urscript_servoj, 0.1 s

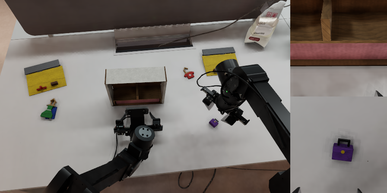R joints 5 125 116 -73 1 55, 449 -262 91, 9 -1 -100, -77 -64 -6, 49. L joints -39 133 75 33 -36 -14, 494 12 26, 93 -3 -38, -3 -100 -1, 87. Camera 155 7 756, 50 -3 -87, -8 -100 0
servoj([0.0947, 2.1826, 2.0182, -1.2802, 0.0238, 0.9659]) # right
rq_move(112) # right
servoj([-0.6727, 2.3174, 1.3025, 0.5763, -0.6320, -0.2404]) # left
rq_move(1) # left

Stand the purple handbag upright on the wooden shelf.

servoj([0.0715, 2.2381, 2.1010, -1.3601, 0.0140, 0.9788]) # right
rq_move(111) # right
